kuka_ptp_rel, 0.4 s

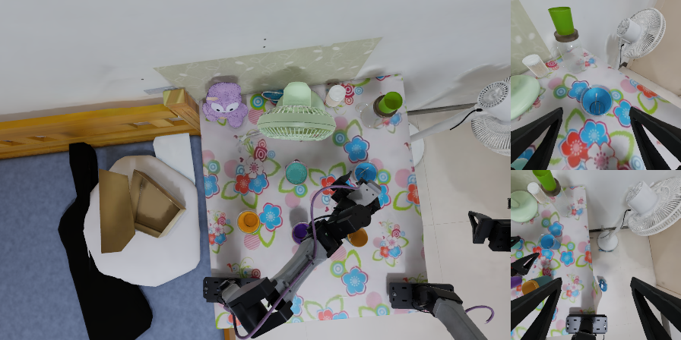R joints -12 73 91 -78 -5 -12, 276 -352 317, 50 -1 -87, 1 -100 2, 90. L joints -53 111 68 11 -12 -7, 355 -96 143, 67 -53 -52, -62 -78 0, 90. Camera 329 162 1057, 7 7 -99, 1 -100 -7

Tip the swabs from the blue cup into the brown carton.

L: PTP_REL {A1 -0.09, A2 3.68, A3 -1.29, A4 5.06, A5 -0.09, A6 -0.06}
